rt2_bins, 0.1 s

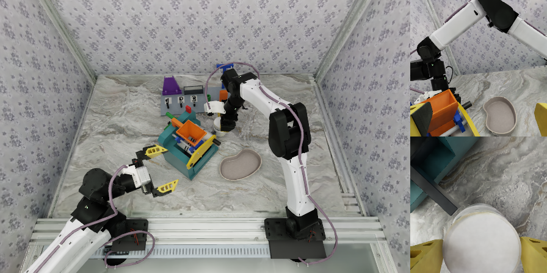R 415 -67 72, -3 33 -94, 100 9 0, 61. L 136 103 261, 35 -93 8, -89 -36 -28, 85. Camera -112 -3 855, 50 1 -86, 0 -100 -1

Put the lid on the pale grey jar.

0 128 128 128 128 128 128 202 128 128 128 128 128 128 19
